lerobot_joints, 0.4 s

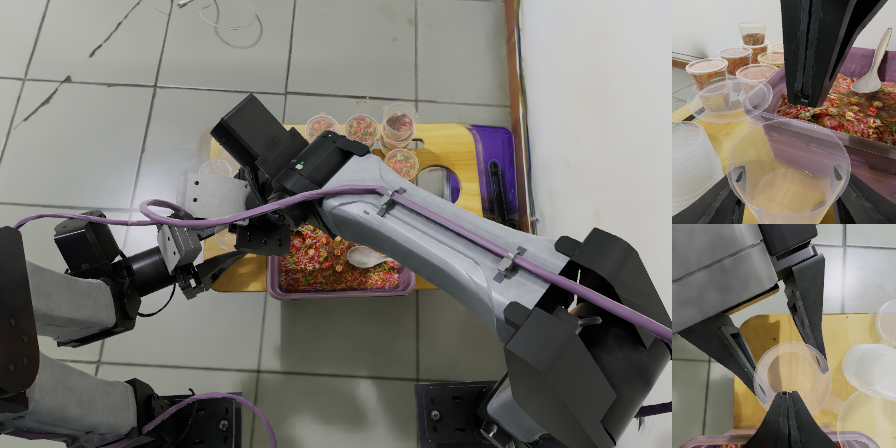R joints 46 103 75 -38 -21 -37, 247 111 130, 2 52 -85, 100 -4 0, 0. L joints 16 103 14 39 78 49, 249 130 75, 40 -91 -15, -92 -40 1, 45. Camera 60 1 727, 30 -3 -95, -4 -100 2
{"right_j1.pos": 46.0, "right_j2.pos": 102.6, "right_j3.pos": 74.6, "right_j4.pos": -37.7, "right_j5.pos": -20.6, "right_j6.pos": -37.4, "right_grip.pos": 0, "left_j1.pos": 15.8, "left_j2.pos": 102.6, "left_j3.pos": 13.7, "left_j4.pos": 38.8, "left_j5.pos": 78.2, "left_j6.pos": 49.1, "left_grip.pos": 50}

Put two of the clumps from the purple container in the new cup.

{"right_j1.pos": 46.2, "right_j2.pos": 104.4, "right_j3.pos": 75.0, "right_j4.pos": -35.9, "right_j5.pos": -21.5, "right_j6.pos": -37.4, "right_grip.pos": 0, "left_j1.pos": 15.8, "left_j2.pos": 102.6, "left_j3.pos": 13.7, "left_j4.pos": 38.8, "left_j5.pos": 78.2, "left_j6.pos": 49.1, "left_grip.pos": 48}
